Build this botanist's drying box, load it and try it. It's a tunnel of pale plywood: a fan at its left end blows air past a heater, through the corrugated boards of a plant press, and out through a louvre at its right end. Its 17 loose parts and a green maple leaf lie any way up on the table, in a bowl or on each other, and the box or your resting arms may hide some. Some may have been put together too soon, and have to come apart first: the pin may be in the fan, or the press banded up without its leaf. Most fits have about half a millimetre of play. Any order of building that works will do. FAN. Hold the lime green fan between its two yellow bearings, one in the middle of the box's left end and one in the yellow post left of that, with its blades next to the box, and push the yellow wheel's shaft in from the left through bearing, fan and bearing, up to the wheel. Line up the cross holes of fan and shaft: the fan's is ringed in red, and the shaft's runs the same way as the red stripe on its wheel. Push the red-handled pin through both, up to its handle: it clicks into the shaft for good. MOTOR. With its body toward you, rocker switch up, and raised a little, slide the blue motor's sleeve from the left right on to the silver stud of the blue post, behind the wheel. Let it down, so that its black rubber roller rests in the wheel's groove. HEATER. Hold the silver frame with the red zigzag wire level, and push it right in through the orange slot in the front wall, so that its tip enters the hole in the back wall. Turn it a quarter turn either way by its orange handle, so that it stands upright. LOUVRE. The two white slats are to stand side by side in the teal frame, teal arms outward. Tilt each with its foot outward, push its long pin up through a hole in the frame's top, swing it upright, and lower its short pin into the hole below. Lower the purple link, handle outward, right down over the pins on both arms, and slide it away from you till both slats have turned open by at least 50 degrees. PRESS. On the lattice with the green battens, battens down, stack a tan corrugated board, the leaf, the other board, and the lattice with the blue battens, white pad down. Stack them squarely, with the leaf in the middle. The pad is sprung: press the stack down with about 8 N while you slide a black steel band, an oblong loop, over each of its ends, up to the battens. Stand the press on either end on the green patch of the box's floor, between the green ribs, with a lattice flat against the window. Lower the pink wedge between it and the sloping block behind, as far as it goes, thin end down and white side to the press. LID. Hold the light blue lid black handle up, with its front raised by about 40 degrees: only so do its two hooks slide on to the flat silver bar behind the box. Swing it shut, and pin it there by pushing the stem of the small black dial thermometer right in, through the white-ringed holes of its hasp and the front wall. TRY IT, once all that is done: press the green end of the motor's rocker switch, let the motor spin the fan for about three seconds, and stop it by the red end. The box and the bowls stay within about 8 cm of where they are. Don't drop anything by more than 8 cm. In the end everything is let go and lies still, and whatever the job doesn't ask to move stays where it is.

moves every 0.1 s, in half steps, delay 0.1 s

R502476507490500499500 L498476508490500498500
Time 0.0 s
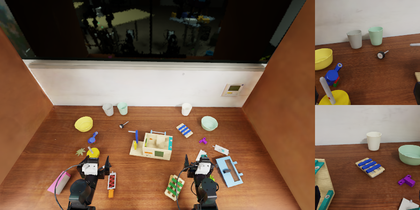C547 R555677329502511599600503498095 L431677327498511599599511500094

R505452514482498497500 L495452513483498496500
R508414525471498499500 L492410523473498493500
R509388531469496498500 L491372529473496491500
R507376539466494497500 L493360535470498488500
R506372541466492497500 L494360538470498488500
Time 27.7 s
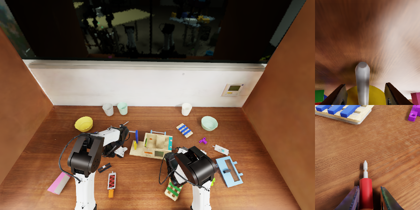C547 R548719352543544579588501452020 L422717348439579497504499400038

R501506496 L501496502
R501506496 L501496502
R499506498 L500496502
R499506498 L500496502
R501506496 L500496502
R501506496 L501496502
R499506496 L501496502
R500506498 L500498502
R500506498
R501506496
R501506496
R501506496
R500506498
R500506498
R501506496
R501506496
R495494488500500502500 L513472514507500498500
R489482479501500502500 L525448525514500495500
R487478478 L527444530516500496500
R486468467503502505500 L535446523517494492500
R484458457500502502500 L537454507510488492500
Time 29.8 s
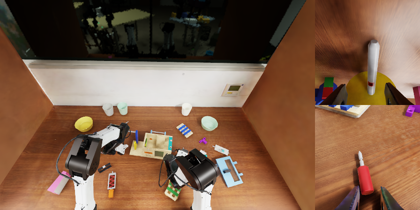C547 R547719347542547577588497453019 L425710350440580501503503400038

R483434454499504504500 L533460500511478488500
R482412464503506505500 L530464504519468484500
R481414495517510513500 L521474505518472486500
R484414500517510513508 L514480503518468486500
R497424481503510505508 L506482500518464486500
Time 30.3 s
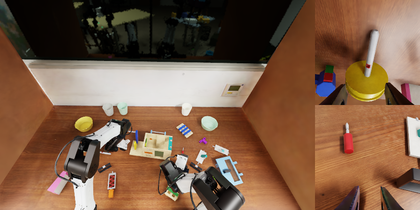C547 R547714332545559567589481458023 L430703350446584498517509402038

R496426483505508505500 L504484501516466487500
R490424489510508511505 L499480504518462486505
R495428478502506507505 L495480505518458486505
R496436484504506507500 L495482503516462487500
R494440484504506509500 L495480505516460487500
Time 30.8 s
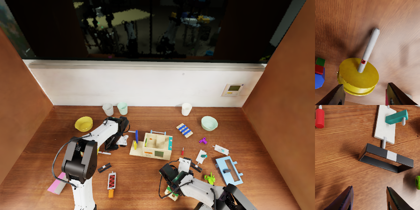C547 R552707318552565555585464463031 L429700349453588495537515408042

R498440475497506503500 L493480504516456486500
R493448488502506507500 L494484507516464487500
R490452491502506509508 L492482506516460487500
R499454481493504504508 L493478504516456487500
R506458477486504498507 L488476505516450486505
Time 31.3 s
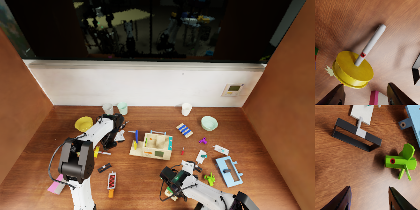C547 R558702307559569541581449470038 L427697348460591491558517420042

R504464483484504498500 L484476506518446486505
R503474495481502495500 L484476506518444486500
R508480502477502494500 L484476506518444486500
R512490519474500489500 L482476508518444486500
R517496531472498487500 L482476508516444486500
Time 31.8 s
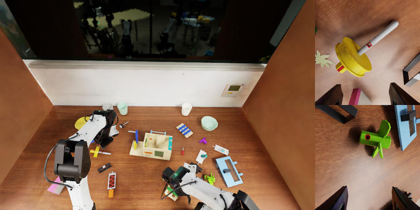C547 R563700300567571523574436481042 L423694349469594488579519442047

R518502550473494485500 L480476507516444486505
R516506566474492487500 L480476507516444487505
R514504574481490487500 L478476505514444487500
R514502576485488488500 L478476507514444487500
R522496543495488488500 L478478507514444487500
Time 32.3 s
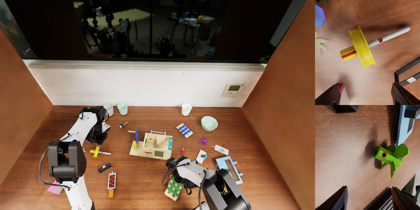C547 R567705304574567503567426499042 L418690349480597487595516473051

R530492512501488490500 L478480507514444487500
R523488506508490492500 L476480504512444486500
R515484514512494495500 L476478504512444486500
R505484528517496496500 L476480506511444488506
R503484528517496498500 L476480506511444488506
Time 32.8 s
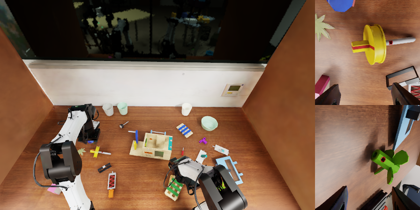C547 R571706303577564500564423509042 L412687349490599489599510507053

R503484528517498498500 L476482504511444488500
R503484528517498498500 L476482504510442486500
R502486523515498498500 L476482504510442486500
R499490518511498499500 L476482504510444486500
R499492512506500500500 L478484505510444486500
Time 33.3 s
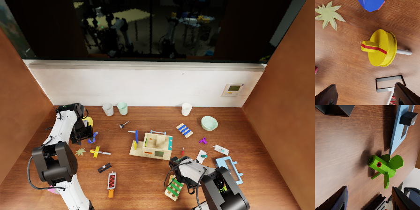C547 R572705305578563505563422505042 L405684349501600493590502543056

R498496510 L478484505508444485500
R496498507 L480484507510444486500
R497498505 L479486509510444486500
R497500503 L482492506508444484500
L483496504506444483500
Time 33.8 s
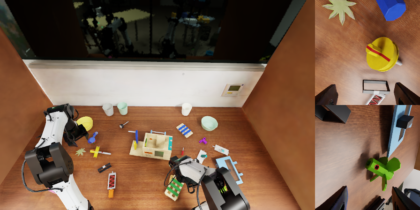C547 R572705306578563506563422504042 L401683348509600498573495568056

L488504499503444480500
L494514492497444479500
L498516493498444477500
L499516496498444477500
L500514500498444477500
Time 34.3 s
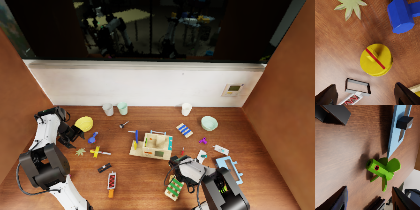C547 R572704306578563506563422504042 L397684347519598504546487588056

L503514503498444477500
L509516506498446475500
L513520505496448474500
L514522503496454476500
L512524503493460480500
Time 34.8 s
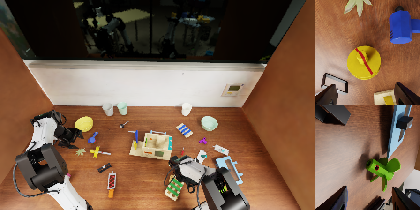C547 R572704306578563506563422503042 L397687349528595512512484598056

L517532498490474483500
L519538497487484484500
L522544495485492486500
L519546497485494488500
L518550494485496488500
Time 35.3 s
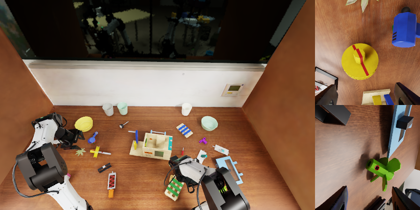C547 R572704306577563506563422503042 L399690349531594513501486599056

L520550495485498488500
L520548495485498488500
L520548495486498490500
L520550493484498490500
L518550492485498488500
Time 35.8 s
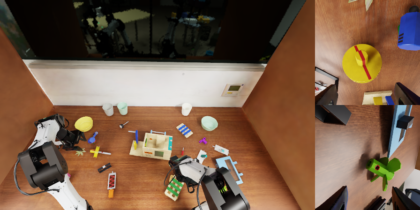C547 R572705306577563506563422503042 L400693348533594510501489599056

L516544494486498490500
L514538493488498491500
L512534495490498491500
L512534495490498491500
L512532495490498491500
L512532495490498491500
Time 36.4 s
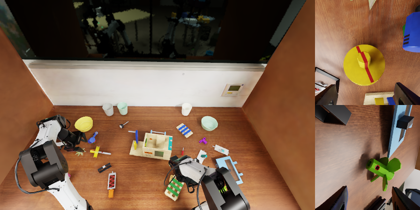C547 R572705306577563506563422503042 L401695348534594508501491600056

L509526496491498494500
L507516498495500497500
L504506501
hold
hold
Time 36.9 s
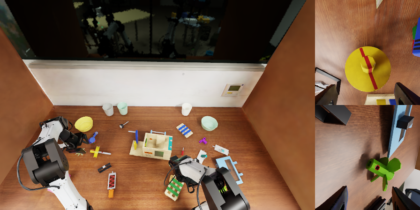C547 R572705306577563506563422503042 L402699347537593504500495600056

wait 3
R503498503498506501500 L499486510493496502500
R505498503495512503500 L497472518488492505500
R518498494493522504500 L499460527480484507500
R530500481489526503500 L499454527475480510500
R536500474487530503500 L500460523473478508500
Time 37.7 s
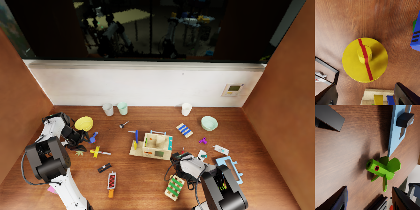C547 R573704307577564499564423498042 L405695350539592497496504600056

R536500472487528503500 L499468518478480507500
R528500478489522503500 L497496505480484505500
R519500482491514502500 L496516493484490504500
R512500485491510502500 L496526484485496502500
R510498486491506502500 L498524483487498503500
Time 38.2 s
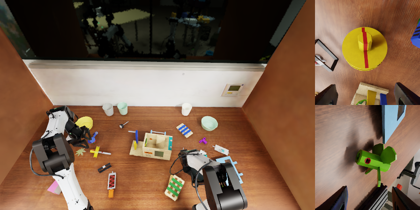C547 R579705303574565483564424489042 L407693352541591488487519597056

R511498482494502500500 L498522485489500501500
R509498480 L495516488491500502500
R510498476 L494514490493502502500
R514498470497498497500 L494512490495502503500
R514500469495498497500 L494512490495502503500
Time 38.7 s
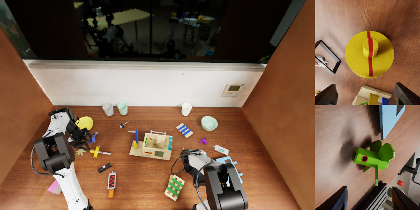C547 R581705302573565480564424488042 L407697350542589484487524596056

R514500469495496495500 L494512490495502503500
R513498474497496495500 L494510492495502503500
R512498478497496495500 L494508492495502503500
R510498484497496497500 L493506494495502503500
R510498486495496497500 L493504494
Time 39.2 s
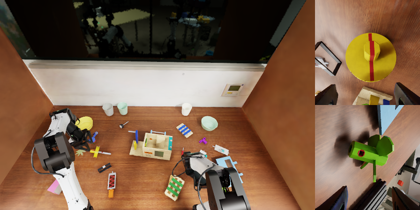C547 R582705299573565480564424488042 L408698350542589483487525596057

R508498485495496497500 L493504494
R508498485495496497500 L493500494
R507498489 L493500494
R503498495 L495500497
R503498497 L497498497
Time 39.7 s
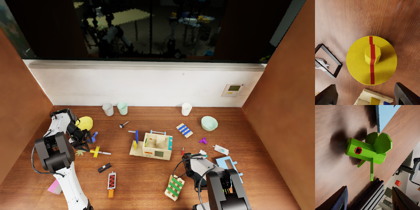C547 R583705298574564480563423490042 L407699349541589481487526596057

hold
hold
hold
R510508494 L500514500
R519516490 L500530498500500500500
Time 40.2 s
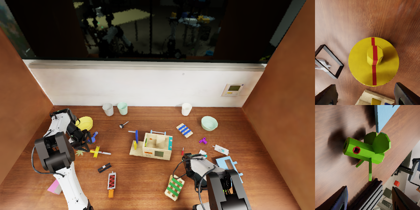C547 R583705297575564481563423490042 L407698349541589481487527596057

R525520490 L501542496
R525518490 L502542492
R522516493496496499500 L502536492
R520512495494496499500 L502530492
R513508497494496499500 L501522494
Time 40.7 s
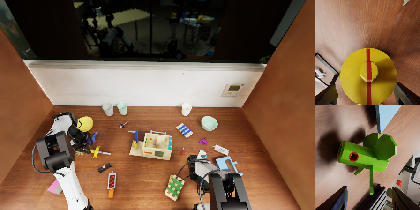C547 R588709295574564480563423488042 L407705349541589481487526596057

R513506497 L501520494
R513510499 L501520496
R513510497 L501522496
R513510497 L501522496
R509506498 L501518496
